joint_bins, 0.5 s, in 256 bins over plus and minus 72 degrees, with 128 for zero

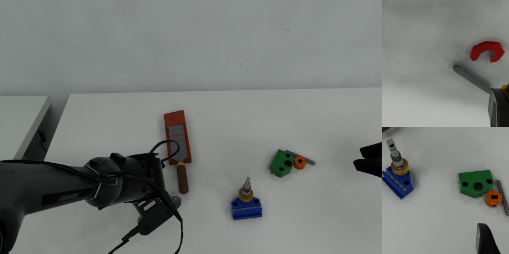R joints -22 83 -42 63 55 -112, 313 -258 161, 50 58 -64, 76 -65 0, 27. L joints -37 107 -55 52 43 65, 347 184 47, 43 35 -83, -62 79 1, 8. Camera 25 29 580, 67 2 -74, -2 -100 -5

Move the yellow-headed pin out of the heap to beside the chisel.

128 128 128 128 128 128 67 112 137 112 110 147 115 0
